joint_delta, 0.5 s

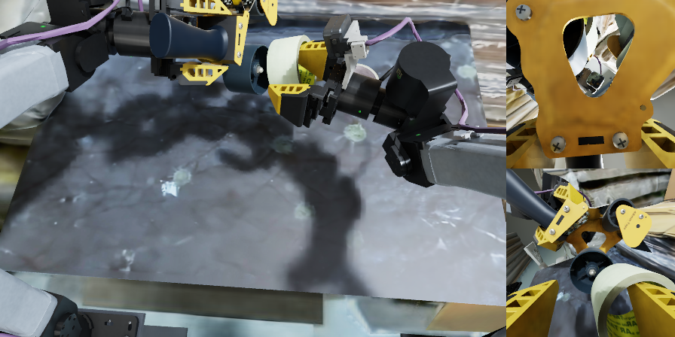R joints 24 106 50 55 -45 11, 379 -9 210, 36 93 -2, 91 -35 -20, 78. L joints -10 100 72 -1 76 -110, 376 81 276, 4 -99 -11, 74 -5 67, 60. Camera 27 -7 663, 40 8 -92, 7 -100 -5

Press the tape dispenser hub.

R508513521495508498503 L500500500500500500461
